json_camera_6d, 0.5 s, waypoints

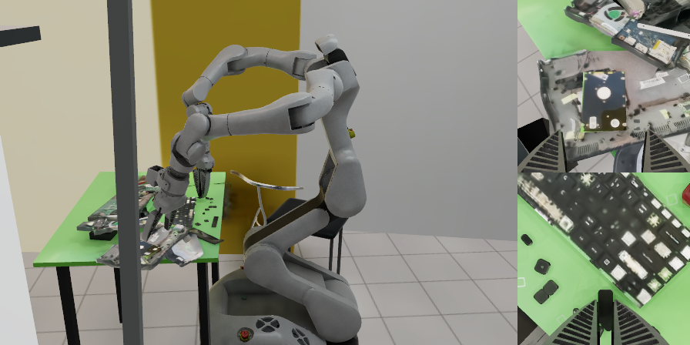R -230 86 2065, 0 94 34, -74 -23 64, 14. L -321 186 1600, -36 78 52, 55 -27 79, 86. Base. Camera 822, 0 -94 -34
{"right": {"position": [-0.230, 0.086, 2.065], "rotation": [-0.677, 0.250, -0.692, -0.736, -0.230, 0.637], "gripper": 0.014}, "left": {"position": [-0.321, 0.186, 1.600], "rotation": [-0.753, -0.570, 0.327, 0.548, -0.269, 0.792], "gripper": 0.086}, "base": [0.000, 0.000, 0.000]}

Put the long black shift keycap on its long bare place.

{"right": {"position": [-0.250, 0.075, 2.056], "rotation": [-0.570, 0.274, -0.775, -0.822, -0.202, 0.533], "gripper": 0.012}, "left": {"position": [-0.321, 0.186, 1.600], "rotation": [-0.754, -0.570, 0.326, 0.548, -0.271, 0.792], "gripper": 0.088}, "base": [0.000, 0.000, 0.000]}
